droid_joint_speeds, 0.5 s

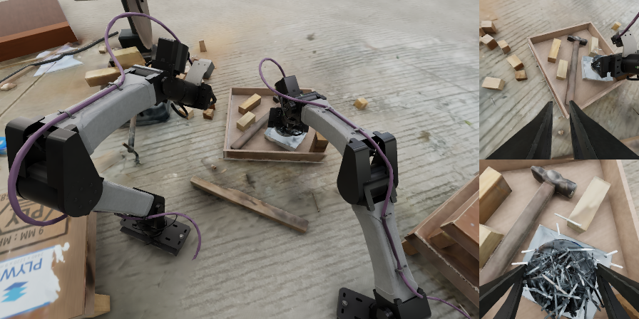R joints 40 147 131 -44 16 25, 496 52 84, 55 10 -83, 19 -98 0, 85. L joints 3 71 58 -32 15 -1, 356 282 236, 69 -23 -69, -14 -97 19, 19. Camera -118 7 701, 53 20 -82, 36 -93 1

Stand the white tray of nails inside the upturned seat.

[0.01, 0.00, 0.00, 0.00, 0.00, 0.00, 0.51, 0.00, 0.00, 0.00, 0.01, 0.00, 0.01, 0.78]
